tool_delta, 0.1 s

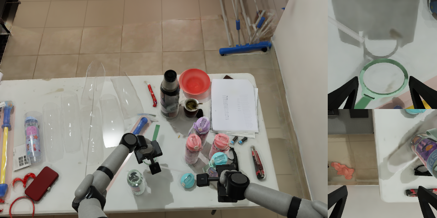R 216 1124 277, 1 100 -3, 2 3 100, 89. L -81 1286 457, 1 100 0, -93 1 -37, 67. Camera 1354, -1 88 48, 100 1 0

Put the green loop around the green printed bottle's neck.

L504507444496491486493
